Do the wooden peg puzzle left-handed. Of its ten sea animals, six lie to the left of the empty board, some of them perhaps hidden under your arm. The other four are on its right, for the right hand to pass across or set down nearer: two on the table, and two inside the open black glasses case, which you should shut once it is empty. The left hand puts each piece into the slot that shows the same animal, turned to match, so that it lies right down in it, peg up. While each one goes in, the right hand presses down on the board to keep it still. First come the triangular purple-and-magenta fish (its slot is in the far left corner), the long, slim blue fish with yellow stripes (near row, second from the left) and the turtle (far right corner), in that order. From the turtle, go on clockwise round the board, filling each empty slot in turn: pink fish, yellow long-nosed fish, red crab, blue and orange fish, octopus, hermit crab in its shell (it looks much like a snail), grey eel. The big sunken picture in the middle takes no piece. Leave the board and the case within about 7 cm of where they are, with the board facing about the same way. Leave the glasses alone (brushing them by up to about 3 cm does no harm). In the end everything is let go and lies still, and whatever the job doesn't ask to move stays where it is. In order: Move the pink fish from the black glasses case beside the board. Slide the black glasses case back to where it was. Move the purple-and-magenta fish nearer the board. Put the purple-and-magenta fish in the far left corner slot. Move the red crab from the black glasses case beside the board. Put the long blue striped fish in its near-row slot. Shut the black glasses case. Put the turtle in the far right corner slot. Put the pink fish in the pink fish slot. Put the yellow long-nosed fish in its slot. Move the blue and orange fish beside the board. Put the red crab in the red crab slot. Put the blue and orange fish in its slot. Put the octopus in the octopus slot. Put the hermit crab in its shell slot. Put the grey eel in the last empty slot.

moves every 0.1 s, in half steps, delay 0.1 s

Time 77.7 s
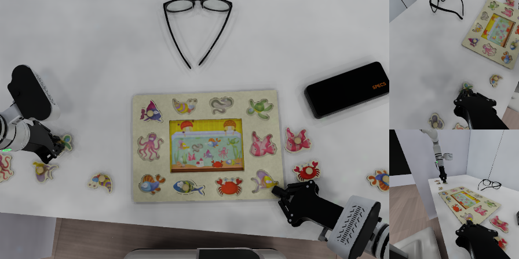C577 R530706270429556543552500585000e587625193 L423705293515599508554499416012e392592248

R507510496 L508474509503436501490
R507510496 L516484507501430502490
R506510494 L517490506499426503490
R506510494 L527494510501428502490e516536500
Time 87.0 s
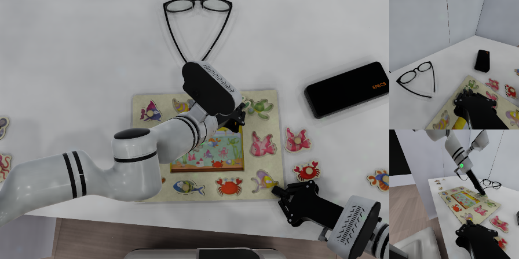C577 R530706270429556543552500585000e587625193 L520699312547576545569501428012e432615258

R507510496 L554522501499498498490
R506510494 L524514502
R506510494 L511502498
R507510496
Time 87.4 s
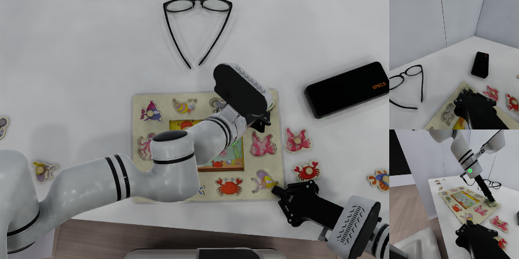C577 R530706270429556543552500585000e587625193 L526702311547576545569500428012e443617257

R507510496
R506510494
R506510494
R507510496
R507510496
R506510494 L499502498497496511490
R506510494 L495504496493494520490
R507510496 L505502492493498516490
R507510496 L504504495494500510490e529472525
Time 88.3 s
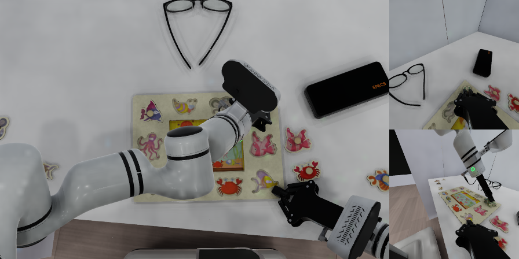C577 R530706270429556543552500585000e587625193 L526702311539581544571504430012e446616258

R506510494 L501506497e517476520
R506510494 L501502502
R507510496 L502502503
R507510496 L507500503
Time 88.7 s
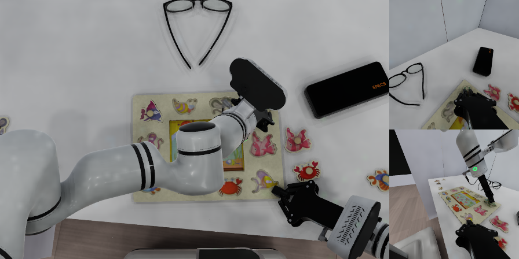C577 R530706270429556543552500585000e587625193 L526703312536583543572505430012e450612261

R506510494 L506500499502500499514
R506510494 L503502498e500488512
R507510496 L500504496e500486512
R507510496 L499498503502502499493
